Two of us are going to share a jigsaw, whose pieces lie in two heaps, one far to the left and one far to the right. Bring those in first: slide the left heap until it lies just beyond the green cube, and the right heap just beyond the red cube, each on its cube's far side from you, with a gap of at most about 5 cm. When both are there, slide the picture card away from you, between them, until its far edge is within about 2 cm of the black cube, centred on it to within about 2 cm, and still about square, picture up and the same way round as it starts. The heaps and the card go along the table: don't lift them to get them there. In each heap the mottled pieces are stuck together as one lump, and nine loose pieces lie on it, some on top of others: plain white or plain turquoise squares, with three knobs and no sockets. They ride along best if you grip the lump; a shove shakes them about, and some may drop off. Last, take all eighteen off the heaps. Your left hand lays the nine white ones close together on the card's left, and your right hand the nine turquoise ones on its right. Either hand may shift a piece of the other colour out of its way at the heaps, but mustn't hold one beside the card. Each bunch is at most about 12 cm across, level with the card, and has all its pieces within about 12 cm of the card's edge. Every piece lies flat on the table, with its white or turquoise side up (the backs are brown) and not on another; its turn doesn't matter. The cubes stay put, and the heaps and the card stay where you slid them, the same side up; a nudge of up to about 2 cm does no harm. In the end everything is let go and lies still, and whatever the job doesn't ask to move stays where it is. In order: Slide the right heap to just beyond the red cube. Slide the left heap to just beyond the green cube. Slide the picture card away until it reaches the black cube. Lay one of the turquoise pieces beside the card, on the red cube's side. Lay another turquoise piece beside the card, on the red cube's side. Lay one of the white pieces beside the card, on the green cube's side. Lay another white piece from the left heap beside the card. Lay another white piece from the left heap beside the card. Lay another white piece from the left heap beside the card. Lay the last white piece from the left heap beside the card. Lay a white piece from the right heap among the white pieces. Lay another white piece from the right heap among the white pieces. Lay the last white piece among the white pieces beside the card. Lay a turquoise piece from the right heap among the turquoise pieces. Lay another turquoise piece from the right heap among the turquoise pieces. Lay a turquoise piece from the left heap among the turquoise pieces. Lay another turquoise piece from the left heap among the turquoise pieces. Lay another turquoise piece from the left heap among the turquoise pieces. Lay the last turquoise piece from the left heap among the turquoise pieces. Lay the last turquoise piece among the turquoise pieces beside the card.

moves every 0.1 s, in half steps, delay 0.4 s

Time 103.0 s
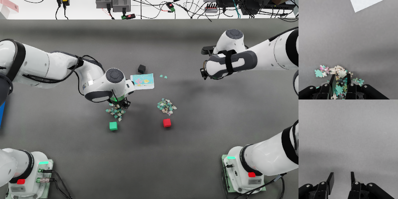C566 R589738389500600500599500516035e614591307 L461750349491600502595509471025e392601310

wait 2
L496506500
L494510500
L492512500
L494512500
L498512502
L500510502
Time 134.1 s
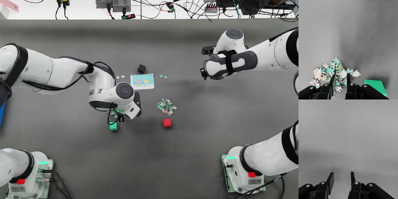C566 R589738389500600500599500516035e615591306 L462749338481598508514510401025e393601308

L502504500
L502504500
L504504500
L502510500498500496500
L502516500498500494500
L500518500498500492500
L502522500498500492500
L502524502498500494500
L502522502
L506522504
L508522504500502494500
L508522504500502494500
L508520504500502494500
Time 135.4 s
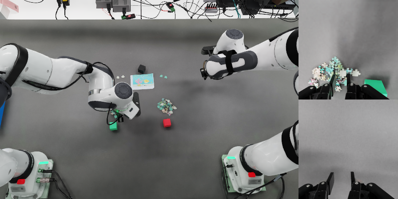C566 R589738389500600500599500516035e615591306 L461750338481598507514510401025e393601308

L508518504
L508516504
L508514504
L508514504
L504514502
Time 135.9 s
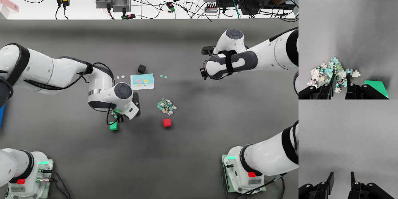C566 R589738389500600500599500516035e615591306 L461751338481598506514509401025e393601309

L502510500
L502506500
hold
hold
L500502500
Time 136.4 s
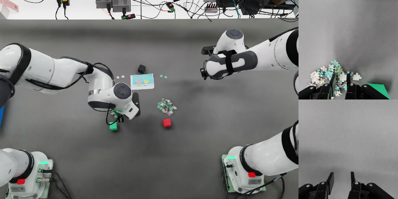C566 R589738389500600500599500516035e615591306 L462753338483598507514509401025e394602310

L500502500500500500491
L500502500500500500491
L500502500500500500492
L496502496
L496502496
L496502496
L496502496
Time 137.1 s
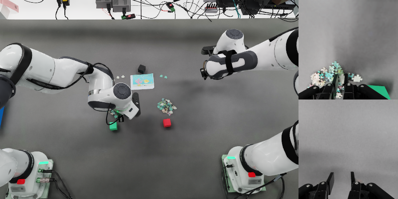C566 R589738389500600500599500516035e615591306 L462753339484598507514509401016e394602310

L498502496
L498502496
L498502496
L498494496
L498486496
L492468494
L484450492
L476440489
L466430491
L468434501
L474442507
L482454508
L488462506
L492466504
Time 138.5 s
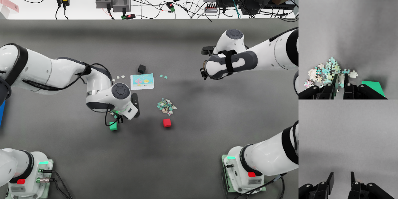C566 R589738389500600500599500516035e615591306 L461751336484599506516508402016e392600308

L494466506
L492468508
L492474508
L494484504
L496496498
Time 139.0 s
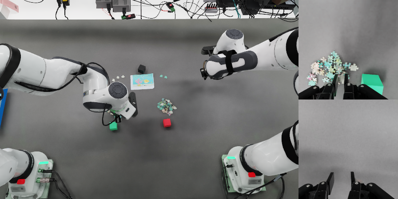C566 R589738389500600500599500516035e615591306 L459748336484599506515508402016e390598305

L500504496
L502508498
L504506500
L506506500
L506506500
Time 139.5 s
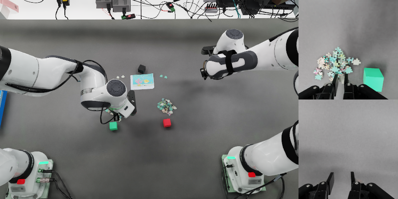C566 R589738389500600500599500516035e615591306 L457743337484598507513510401016e388595302

L506506502
L506506500
L506506500
L506506500
L511506530500492498500
L516506560500488496500
L518506565500486496500
L520510579500476494500
L522512583500468492500
L518512565500472492500
L520512567500466492500
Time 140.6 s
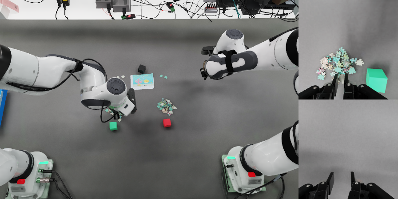C566 R589738389500600500599500516035e615591306 L458743341484598508516510402016e388596303

L522510567500460490500
L526510575500452488500
L526510581500450486500
L526512587498448486500
L528514587498448486500
